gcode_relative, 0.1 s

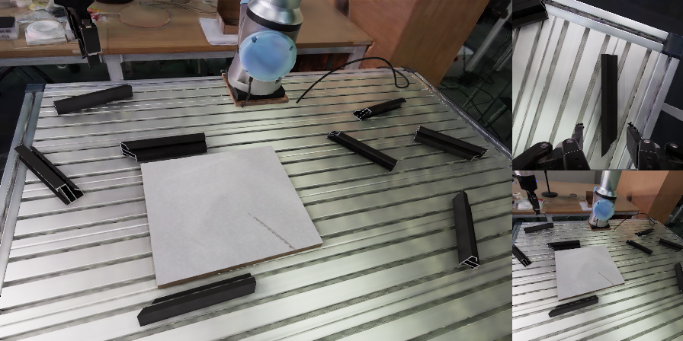R 29 -400 124, 1 0 -100, -95 -32 -1, 48. Camera 744 -295 494, -63 30 -72, 30 95 13

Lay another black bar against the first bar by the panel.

G91 G1 X0.6 Y0.3 Z0.0
